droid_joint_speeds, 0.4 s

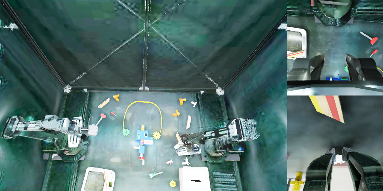R joints -2 -7 64 36 40 52, -80 -284 15, -38 -4 -92, 12 -99 0, 10. L joints -3 -44 26 1 102 -4, 1 336 276, 1 -8 -100, 100 2 1, 40. Camera -226 20 1231, 44 -2 -90, 1 -100 2

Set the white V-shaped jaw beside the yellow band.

[-0.18, -0.15, -0.30, -0.21, 0.34, 0.40, 1.00, 0.00, 0.00, 0.00, 0.00, 0.00, 0.00, 0.22]
